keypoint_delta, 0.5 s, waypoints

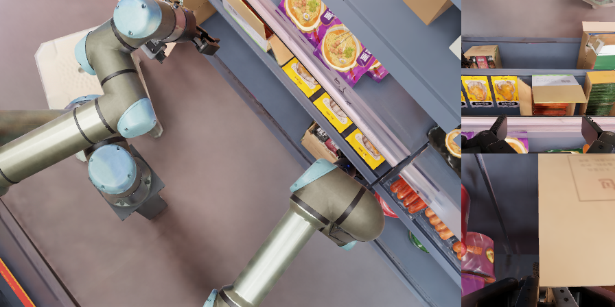R 438 1877 386, 60 62 51, -65 0 76, 5. L -63 1230 549, 36 88 32, -65 -2 76, 88. Camera 1655, 0 98 20, 100 0 0

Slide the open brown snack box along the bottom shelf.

R500501499515501481484501518
